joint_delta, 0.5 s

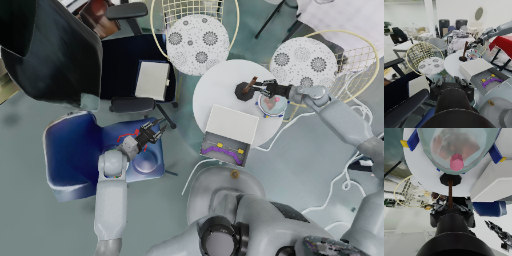R joints 19 66 -76 62 -111 -3 35, 612 105 125, 16 86 -48, -99 16 -3, 16. L joints 143 -34 -98 -104 -58 8 46, 332 481 200, 70 -42 -57, -51 -86 1, 35. Camera 221 327 1141, 12 2 -99, 20 -98 0

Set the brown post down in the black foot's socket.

R484546510394476458622484 L500500500500500500500501
